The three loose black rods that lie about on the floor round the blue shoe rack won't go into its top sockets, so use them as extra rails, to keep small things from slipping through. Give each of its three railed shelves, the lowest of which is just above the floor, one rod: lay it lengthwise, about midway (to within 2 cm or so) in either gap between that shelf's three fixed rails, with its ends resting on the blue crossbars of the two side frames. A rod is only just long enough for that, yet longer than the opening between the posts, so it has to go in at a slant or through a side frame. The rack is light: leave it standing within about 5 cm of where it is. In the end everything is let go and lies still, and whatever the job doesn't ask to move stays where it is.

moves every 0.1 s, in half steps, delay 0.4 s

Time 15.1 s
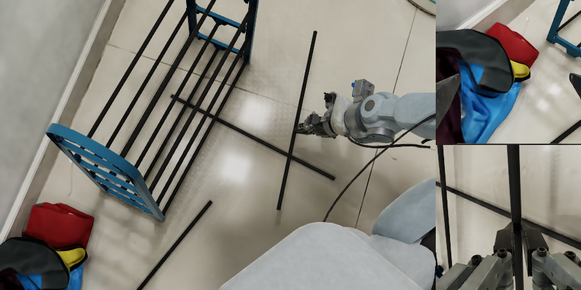C575 R549838351448584512582554481009e634700314 L413804247473559576594498534102e485720126

R417434444503500518492
R415434448504500521492e509508485
R416434446504500521492e509514482
R417434447504500521492
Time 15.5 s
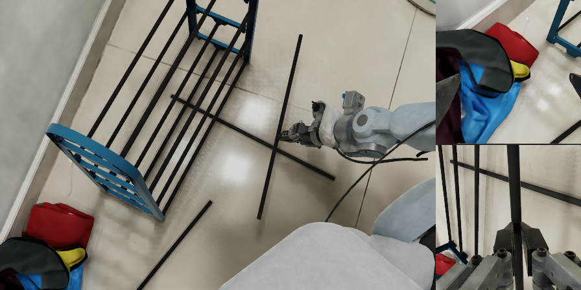C575 R536828344439578515576563482009e635699313 L413804247473559576594498534102e485720126

R416434446505500519492
R429444454502500515492
R442454460501500514492
R471478482502500508492
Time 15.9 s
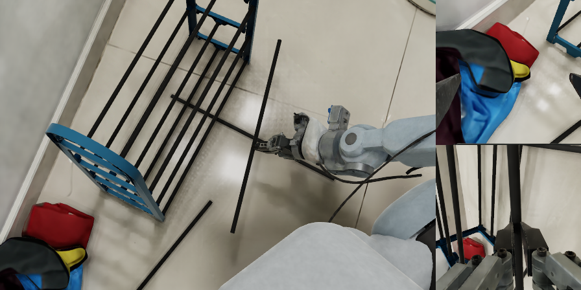C575 R520815334429568518566573484009e636700311 L413804247473559576594498534102e485720126

R489492491
hold
hold
R482502515
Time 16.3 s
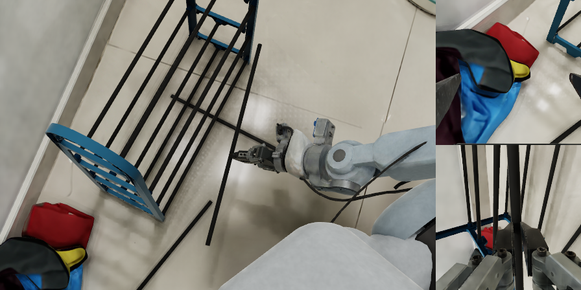C575 R507805326423560520558580485009e636703310 L413804247473559576594498534102e485720126

R462504528
R448502543
R445502548
R450504554503502499492
R458502561
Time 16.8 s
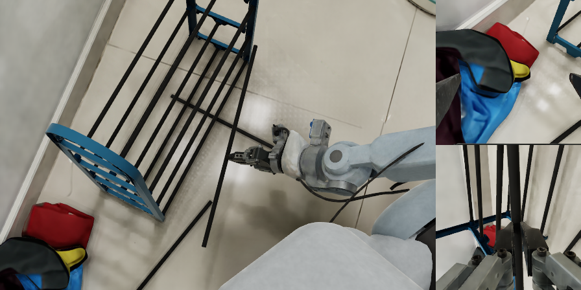C575 R504805326422560519558580485009e635706310 L413804247473559576594498534102e485720126

R476502565503504499492
R490502569502508501492e487520499
R491504565500510500492e487524494
R486504562500512500492
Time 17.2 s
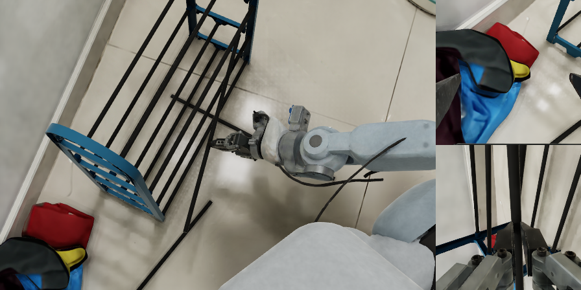C575 R494807335422560519558580485009e630715311 L413804247473559576594498534102e485720126

R470502549500516500492
R459500540500522500492
R470498519499514502492
R474500500502510501492
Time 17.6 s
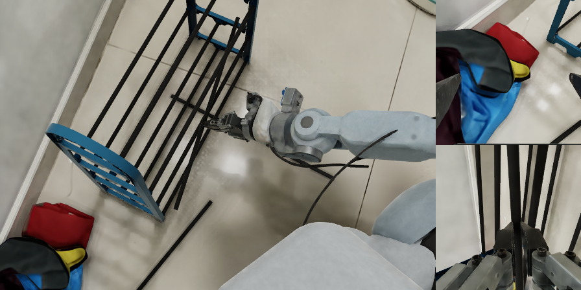C575 R491807348424560524557580483009e626720311 L413804247473559576594498534102e485720126

R473504498501512498492
R467502485499506502492
R478502486
R487506487500504500492
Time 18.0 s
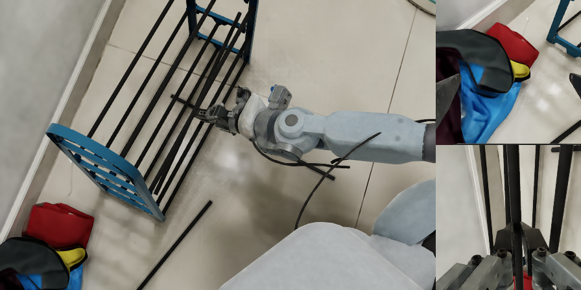C575 R485808354427560533555580476009e621727310 L413804247473559576594498534102e485720126

R490508489e492518486
R489508487
R495504492
R499508497
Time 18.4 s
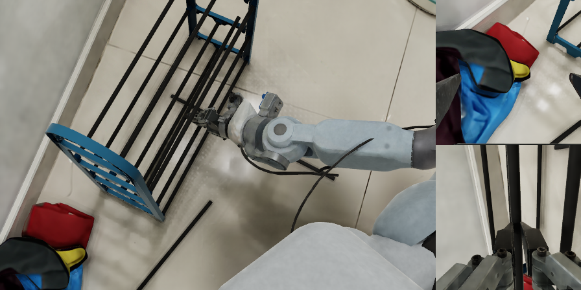C575 R480809352429560536554580474009e617731309 L413804247473559576594498534102e485720126

R499512497
R498516496
R499510497
R501506498
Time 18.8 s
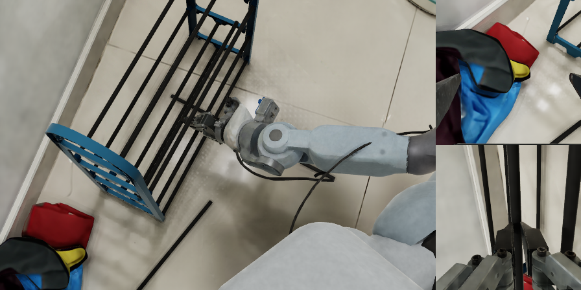C575 R478810350429560537554580473009e616734307 L413804247473559576594498534102e485720126

hold
hold
hold
hold
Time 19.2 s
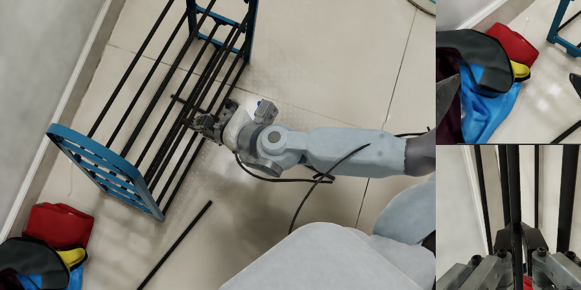C575 R478812350429560537554580473009e615735307 L413804247473559576594498534102e485720126

hold
R499502497500500500518
R499502497500500500518
R519484488500500500514
R538468481
R548466483502494497500
R548468483507488493500
